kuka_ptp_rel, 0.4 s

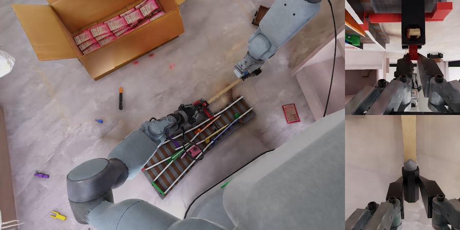R joints 24 71 -142 84 66 -14 -5, 350 -333 51, 0 -15 -99, 100 5 0, 20. L joints 17 -61 83 -65 135 25 -15, 335 -76 72, 6 -87 -49, 100 7 0, 10. Camera 151 199 1089, 21 -14 -97, -55 -84 0

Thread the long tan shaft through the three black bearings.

R: PTP_REL {A1 -0.02, A2 0.00, A3 0.05, A4 0.00, A5 0.02, A6 -0.05, A7 -0.08}
R: GRIP(0.0)
L: GRIP(20.6)
